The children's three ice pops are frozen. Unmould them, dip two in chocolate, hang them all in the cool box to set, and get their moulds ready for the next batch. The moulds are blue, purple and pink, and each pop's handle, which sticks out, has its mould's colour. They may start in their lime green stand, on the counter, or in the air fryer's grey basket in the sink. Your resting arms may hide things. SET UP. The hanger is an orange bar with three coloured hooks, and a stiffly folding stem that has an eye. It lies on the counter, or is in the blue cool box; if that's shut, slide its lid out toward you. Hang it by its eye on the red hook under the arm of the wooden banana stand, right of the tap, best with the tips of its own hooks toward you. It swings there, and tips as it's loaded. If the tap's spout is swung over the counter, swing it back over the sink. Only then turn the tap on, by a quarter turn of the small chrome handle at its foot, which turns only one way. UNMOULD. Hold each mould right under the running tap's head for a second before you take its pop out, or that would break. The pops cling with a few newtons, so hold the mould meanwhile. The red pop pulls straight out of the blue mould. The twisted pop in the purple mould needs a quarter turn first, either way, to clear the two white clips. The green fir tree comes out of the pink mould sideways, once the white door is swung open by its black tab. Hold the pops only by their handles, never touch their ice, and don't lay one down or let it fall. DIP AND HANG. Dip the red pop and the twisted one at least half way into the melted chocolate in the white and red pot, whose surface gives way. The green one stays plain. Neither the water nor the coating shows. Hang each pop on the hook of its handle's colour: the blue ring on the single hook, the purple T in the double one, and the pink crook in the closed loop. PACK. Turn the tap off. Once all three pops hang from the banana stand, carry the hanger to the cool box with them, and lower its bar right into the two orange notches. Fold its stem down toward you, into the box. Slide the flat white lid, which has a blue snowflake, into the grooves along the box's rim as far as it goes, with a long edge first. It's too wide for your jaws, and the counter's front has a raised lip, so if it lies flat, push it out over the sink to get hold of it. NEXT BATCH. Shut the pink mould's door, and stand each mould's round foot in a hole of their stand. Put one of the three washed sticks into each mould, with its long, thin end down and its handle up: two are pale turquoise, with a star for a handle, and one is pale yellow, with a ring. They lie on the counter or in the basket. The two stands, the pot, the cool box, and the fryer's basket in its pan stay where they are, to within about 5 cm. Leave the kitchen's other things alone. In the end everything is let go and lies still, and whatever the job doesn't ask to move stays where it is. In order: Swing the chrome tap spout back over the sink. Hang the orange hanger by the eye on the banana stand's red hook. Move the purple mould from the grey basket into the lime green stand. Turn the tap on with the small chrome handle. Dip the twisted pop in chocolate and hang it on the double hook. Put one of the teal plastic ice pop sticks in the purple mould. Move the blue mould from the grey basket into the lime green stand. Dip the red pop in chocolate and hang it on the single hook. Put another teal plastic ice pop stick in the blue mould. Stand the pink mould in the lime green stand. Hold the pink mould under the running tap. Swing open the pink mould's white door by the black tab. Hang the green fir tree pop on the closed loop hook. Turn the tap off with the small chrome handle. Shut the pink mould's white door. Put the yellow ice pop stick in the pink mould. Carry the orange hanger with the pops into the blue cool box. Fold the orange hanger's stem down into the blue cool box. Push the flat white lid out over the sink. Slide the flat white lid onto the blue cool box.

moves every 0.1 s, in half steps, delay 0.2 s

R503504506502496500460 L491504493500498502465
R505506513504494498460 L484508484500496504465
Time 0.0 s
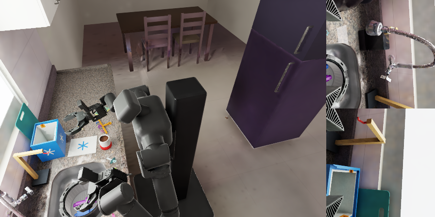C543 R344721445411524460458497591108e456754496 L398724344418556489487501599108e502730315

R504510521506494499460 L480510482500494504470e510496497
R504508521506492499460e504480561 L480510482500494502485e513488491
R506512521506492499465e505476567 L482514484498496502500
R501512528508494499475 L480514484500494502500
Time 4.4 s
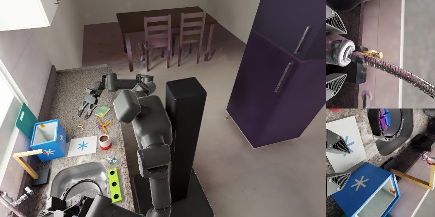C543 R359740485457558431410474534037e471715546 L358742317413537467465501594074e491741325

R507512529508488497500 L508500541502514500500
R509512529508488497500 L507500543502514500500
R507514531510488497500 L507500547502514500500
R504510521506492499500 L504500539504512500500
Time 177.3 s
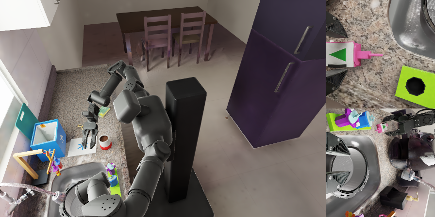C543 R383748427500542409400500500030e432685548 L439780334508599485585501552060e465664302

L502512498e491488507
L502508496
L502508498
L502508498
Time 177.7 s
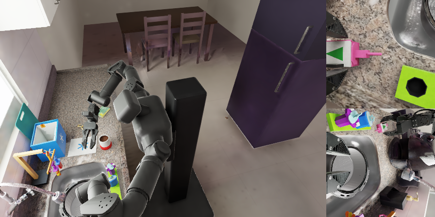C543 R383748427500542409400500500030e432685548 L439782334508599485585501552060e464663303

L502508498
L502508498
L502508498
L504508500
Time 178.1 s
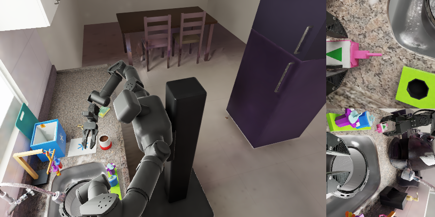C543 R383748427500542409400500500030e432685548 L439783334508598485585501552060e463663303

L504508500
L502510500
L502510498
L502508498
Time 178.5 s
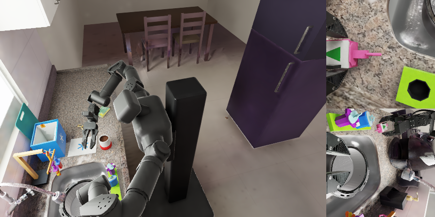C543 R383748427500542409400500500030e432685548 L439785334508598485585501552060e463664303

L502508500
L502506500
L502504500500500498460
L502502500500500498460
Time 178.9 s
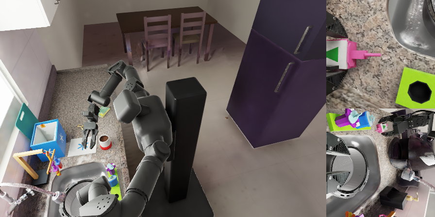C543 R383748427500542409400500500030e432685548 L439786334508598485585501552060e462665303

L502502500500500500460
L502502500500500500460
L502502500502500500460
L502502500502500500460
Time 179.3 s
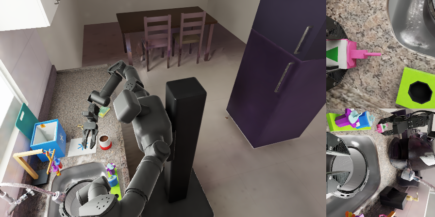C543 R383748427500542409400500500030e432685548 L439787334509598485585501552049e462665303

Le498494502
Le496494504
hold
hold
